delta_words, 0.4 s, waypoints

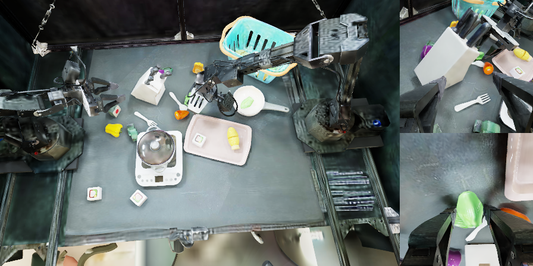R -27 796 429, -22 97 11, -41 1 -91, 36. L -264 664 398, 84 34 42, 52 -31 -79, 62. Camera 808, -1 93 36, 100 1 0

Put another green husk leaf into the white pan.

R right 50 up 93 away 2 tipnear 1 cw 15 close 28 L right 0 tipaway 0
